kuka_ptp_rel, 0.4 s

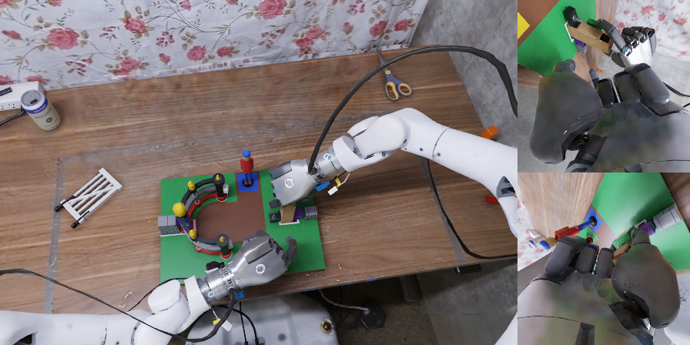R joints 28 -52 -106 -87 -70 46 -28, 498 -103 99, 37 -1 -93, -7 -100 -1, 37, tips -70 -141 226, -67 -192 229, -24 -140 128, -9 -151 127, 10 -155 115. L joints -12 53 134 -119 78 40 29, 378 -57 118, 67 -34 -66, 25 -74 63, 33, tips -68 152 208, -68 195 209, -31 151 116, -11 156 108, 6 158 101. Camera 112 38 1037, 45 -8 -89, -17 -98 0

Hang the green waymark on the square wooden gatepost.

R: PTP_REL {A1 -0.90, A2 0.58, A3 -0.24, A4 0.91, A5 -0.84, A6 -0.85, A7 -0.72}
R: GRIP(0.0)
L: GRIP(31.8)
